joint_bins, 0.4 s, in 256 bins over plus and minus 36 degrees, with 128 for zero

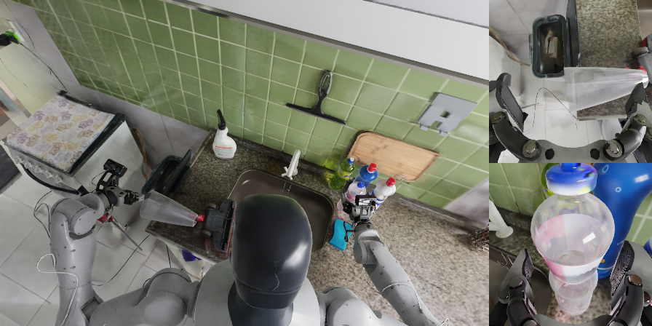R joints 37 21 -49 -128 -18 19 -7, 454 -383 280, 99 8 -8, 8 -100 0, 93. L joints 115 -30 -162 -116 -8 -18 -80, 354 451 394, 73 -31 -61, -37 -93 3, 121. Camera -100 39 1296, 55 3 -84, 7 -100 2

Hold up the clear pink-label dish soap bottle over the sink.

129 127 126 128 128 129 125 57 131 128 127 128 127 128 130 255
